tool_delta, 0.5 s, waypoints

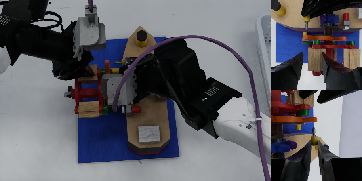R -11 696 340, -75 48 45, -6 -73 68, 12. L -92 682 331, 77 64 8, 8 3 -100, 35. Camera 860, 1 93 37, 100 -1 0

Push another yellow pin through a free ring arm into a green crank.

R500500500500499501488 L485498511496499498499
